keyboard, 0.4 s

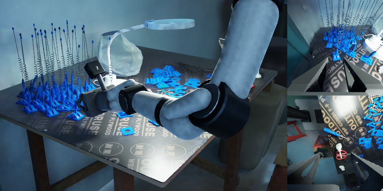R 312 340 1068, -2 100 3, -72 -4 69, 89. L -174 412 908, -68 34 66, 70 0 72, 42. Camera 486, 0 40 92, 100 1 0

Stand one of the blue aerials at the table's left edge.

L> a25 f25 w34
